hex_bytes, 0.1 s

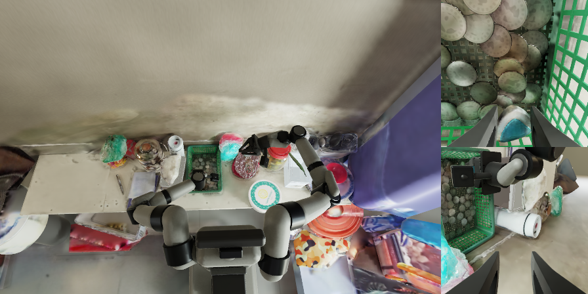R 109 1018 514, -84 53 -12, -53 -85 -4, 26. L -112 1311 455, -7 100 -6, 6 -5 -100, 26. Camera 1350, 1 89 47, 100 -1 0

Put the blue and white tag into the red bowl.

80380A805800800800B637FF7C5799816801807BC1
